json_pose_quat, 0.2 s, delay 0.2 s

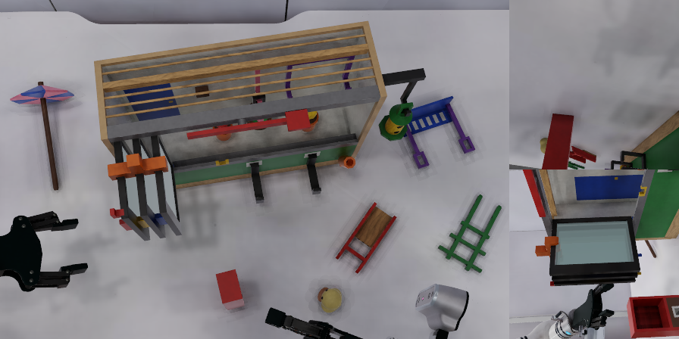R 189 -22 131, 36 93 0, 0 0 -100, 18. L 281 240 142, 21 -84 -50, 95 30 -10, 54. Camera 156 4 868, 30 0 -96, -1 -100 0
{"right": {"position": [0.189, -0.022, 0.131], "rotation": [0.694, -0.696, 0.131, -0.129], "gripper": 0.018}, "left": {"position": [0.281, 0.240, 0.142], "rotation": [0.375, 0.494, 0.713, -0.329], "gripper": 0.054}}

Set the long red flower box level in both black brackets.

{"right": {"position": [0.224, 0.005, 0.132], "rotation": [0.694, -0.694, 0.132, -0.135], "gripper": 0.024}, "left": {"position": [0.281, 0.239, 0.142]}}
